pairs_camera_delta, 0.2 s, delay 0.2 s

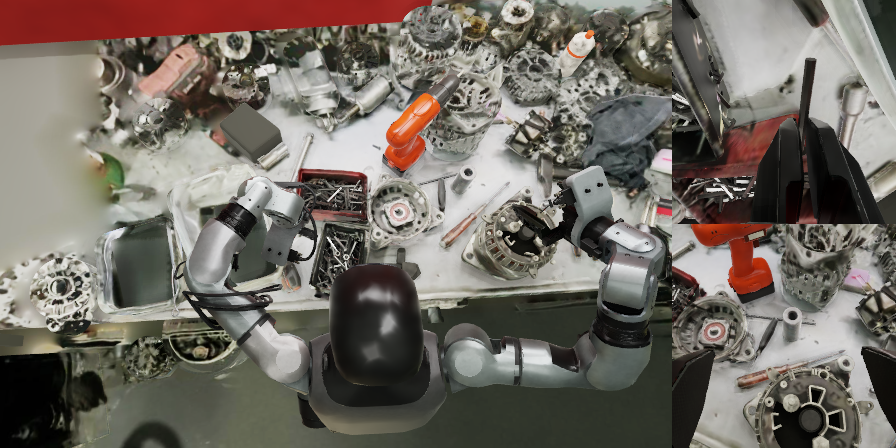R 328 -42 717, -35 -49 80, 91 -40 16, 82. L -84 6 921, 0 21 98, -93 -36 8, 5. Camera 958, 0 -30 -95

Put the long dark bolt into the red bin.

R: position x=+0 y=+0 z=+0 | L: position x=+28 y=-31 z=-29 rotation rx=-1.5 ry=-3.2 rz=-20.9 grip=-5
